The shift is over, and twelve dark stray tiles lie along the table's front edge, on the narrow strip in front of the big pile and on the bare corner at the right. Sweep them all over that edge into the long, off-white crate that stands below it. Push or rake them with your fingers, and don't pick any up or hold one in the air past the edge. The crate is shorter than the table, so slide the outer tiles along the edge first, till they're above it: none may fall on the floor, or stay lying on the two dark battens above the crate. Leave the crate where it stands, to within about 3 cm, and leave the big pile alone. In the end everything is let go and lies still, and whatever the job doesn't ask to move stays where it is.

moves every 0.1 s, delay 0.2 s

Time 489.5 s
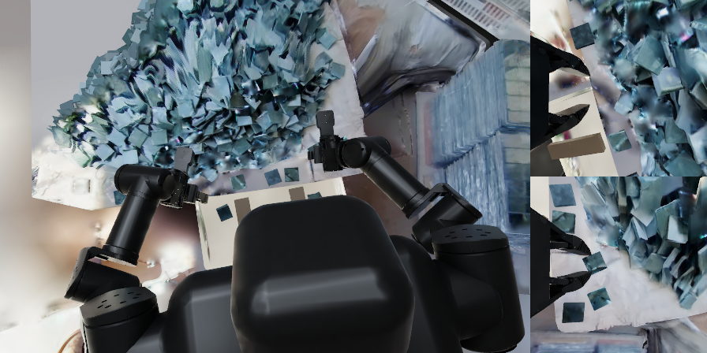C576 R549789348496596529599500513036e597689276 L439790310505600505599495490063e425687244

L441502504499485503500e485487511
L444502502498487504500
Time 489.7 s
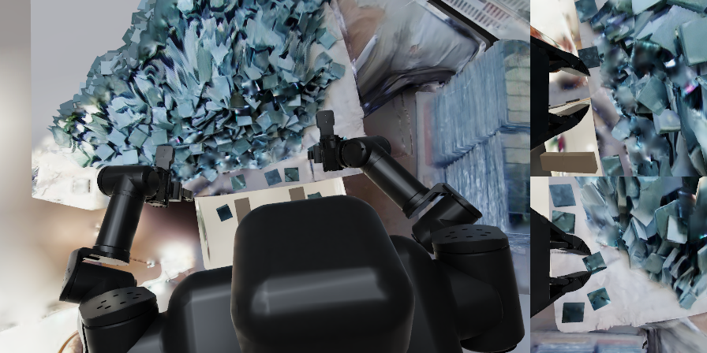C576 R549789348496596529599500513036e597689276 L427791312504600505600496502063e422685246

L472501502499493501500
L490500501
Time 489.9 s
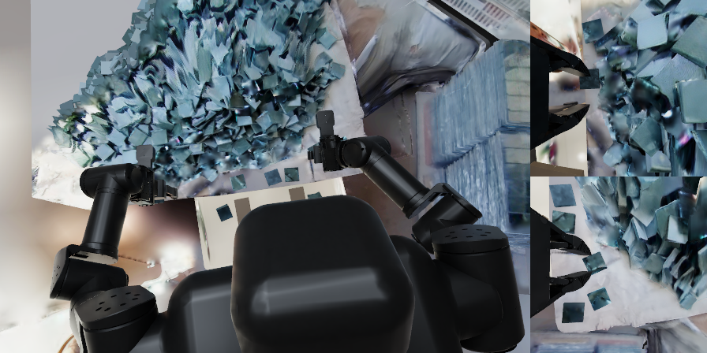C576 R549789347496596529599500513036e597689276 L416792312500600503599499512063e420683248

hold
hold
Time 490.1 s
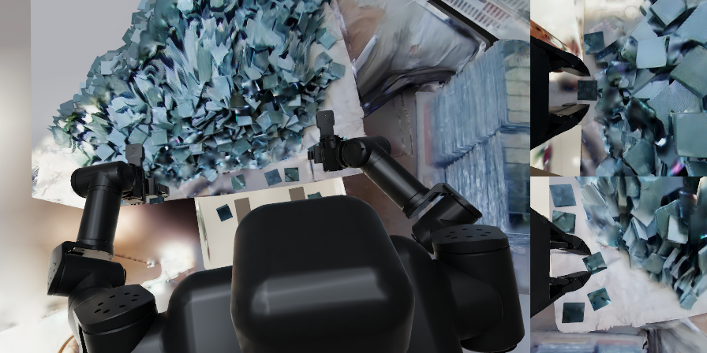C576 R549789347496596529599500513036e596689276 L413791312500600503599500514063e419682249

hold
R498499516503500500500 L501505498500501500500
R496498531505500500500 L501510497500502500500
R495500539506500500500 L503508497500500500493
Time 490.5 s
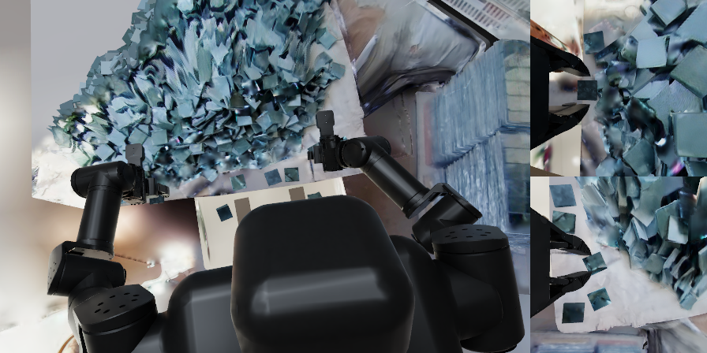C576 R548789349496595530599500513036e595688277 L413792312500600504599500513063e419682249

R496505538506500500500 L505503499500497501493
R499509521504500500500 L509500501500494500489
